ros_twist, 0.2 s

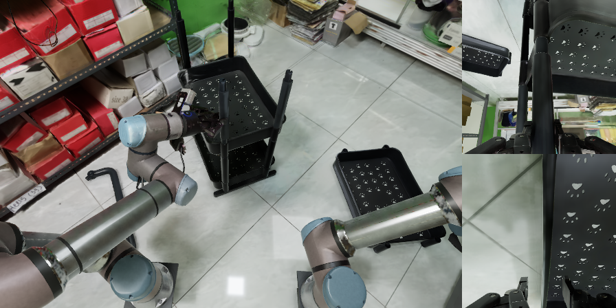R 436 -882 118, 63 11 -77, -18 98 0, 44. L 463 77 576, 58 -69 -43, 76 64 0, 27. Camera -97 14 1209, 55 3 -83, 6 -100 0

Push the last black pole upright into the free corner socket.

right_twist: {linear: {x: 0.000, y: 0.000, z: 0.000}, angular: {x: 0.00, y: 0.00, z: 0.00}}
right_gripper: {position: 0.044}
left_twist: {linear: {x: 0.003, y: -0.003, z: -0.017}, angular: {x: 0.00, y: 0.00, z: 0.00}}
left_gripper: {position: 0.000}
